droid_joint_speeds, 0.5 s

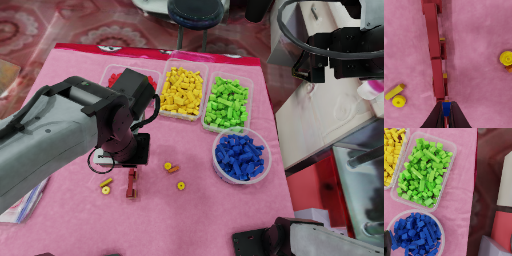R joints -12 77 99 -83 -5 -10, 280 -277 313, 48 -1 -88, -1 -100 0, 98. L joints -32 88 62 -62 0 -23, 224 91 92, 2 -2 -100, -14 -99 2, 8. Camera 66 12 560, 43 -15 -89, -14 -99 9

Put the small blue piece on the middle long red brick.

[0.00, 0.00, 0.00, 0.00, 0.00, 0.00, 0.00, 0.09, 0.09, -0.05, 0.08, 0.03, 0.10, 0.99]
